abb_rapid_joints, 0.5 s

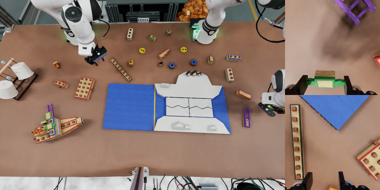R joints 6 -16 33 -149 13 135 -12, 330 -263 171, 0 0 -100, 65 -76 0, 48. L joints 14 36 8 -104 30 139 54, 593 831 60, -8 38 -92, -85 -52 -14, 64. Camera 826 30 936, -33 -2 -94, 0 100 -2
T_ROB_R: MoveAbsJ [5.9,-15.8,33.2,-149.4,13.2,135.4,-11.7], vmax, fine, tool0;
T_ROB_R: g_MoveTo 47.7;
T_ROB_L: MoveAbsJ [13.8,35.6,7.6,-103.5,29.6,139.2,54.1], vmax, fine, tool0;
T_ROB_L: g_MoveTo 63.7;

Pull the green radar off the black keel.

T_ROB_R: g_MoveTo 48.0;
T_ROB_L: MoveAbsJ [10.5,45.4,11.4,-94.5,38.3,132.4,59.4], vmax, fine, tool0;
T_ROB_L: g_MoveTo 54.2;
